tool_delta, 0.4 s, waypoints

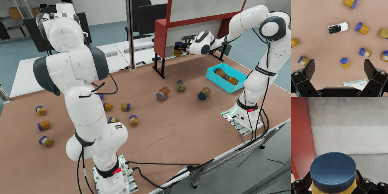R 297 606 1300, -36 33 87, 93 0 38, 85. L -420 532 840, -4 100 -7, 98 6 20, 88. Camera 950, 0 69 73, 100 -1 0

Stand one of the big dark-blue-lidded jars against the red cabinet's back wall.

R524498606501499500460
